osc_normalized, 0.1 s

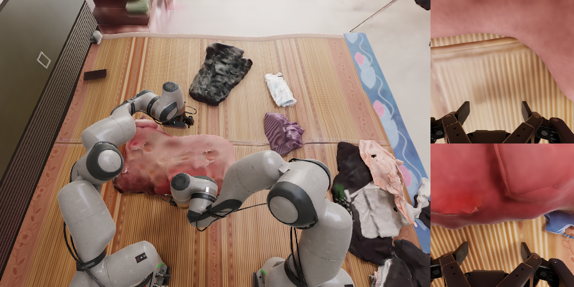R 260 140 13, -9 3 -100, -13 -99 -1, 89. L 718 221 27, 2 -1 -100, 8 100 -1, 89. Camera 75 5 1134, 44 1 -90, 6 -100 2

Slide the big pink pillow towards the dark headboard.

[0.028, -0.018, 0.000, 0.005, -0.029, 0.048, -0.99, 0.001, 0.072, 0.001, 0.000, 0.000, 0.032, -0.99]
